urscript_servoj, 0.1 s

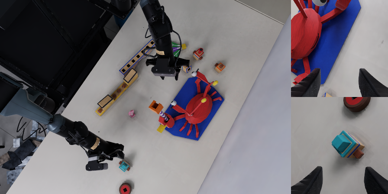R joints 4 99 -39 37 -4 20, 384 -309 83, 63 -5 -77, -65 -58 -50, 51. L joints -33 100 -80 0 43 39, 393 72 169, 43 -25 -87, -86 -39 -32, 51. Camera 453 -195 964, -12 18 -98, 84 55 0
servoj([0.0749, 1.7216, -0.6782, 0.6415, -0.0765, 0.3565]) # right
rq_move(125) # right
servoj([-0.5699, 1.7461, -1.3988, 0.0065, 0.7556, 0.6814]) # left
rq_move(125) # left

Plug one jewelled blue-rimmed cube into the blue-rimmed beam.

servoj([0.0654, 1.7301, -0.6016, 0.5237, -0.2649, 0.3061]) # right
rq_move(122) # right
servoj([-0.4974, 1.6872, -1.2862, -0.0394, 0.7071, 0.5761]) # left
rq_move(123) # left
